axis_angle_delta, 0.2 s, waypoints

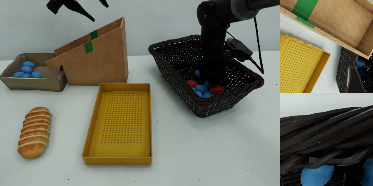R 507 -181 26, 10 -12 -99, -97 -23 -7, 37. L 518 122 247, 29 -47 -83, 44 -70 56, 38. Camera 29 13 416, 75 2 -66, 1 -100 -2

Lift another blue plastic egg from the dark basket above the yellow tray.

right position: 0.0 0.0 0.0; gripper: 2.9
left position: -0.3 -0.1 -0.1; rotation: -0.64 0.56 0.53 1.6; gripper: 7.4
